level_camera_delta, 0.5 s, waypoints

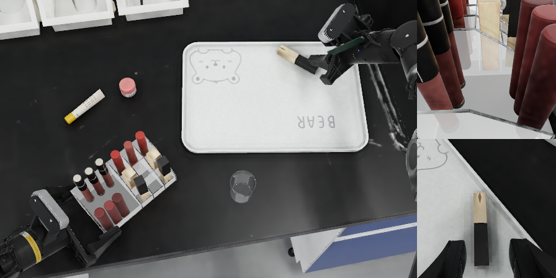R 228 889 598, -52 73 44, 55 -11 83, 33. L -210 942 281, 68 41 60, 66 -1 -75, 93. Camera 968, 0 91 41, 100 0 0

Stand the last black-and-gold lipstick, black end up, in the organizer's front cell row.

R499565496488498501501 L500500500500500500493
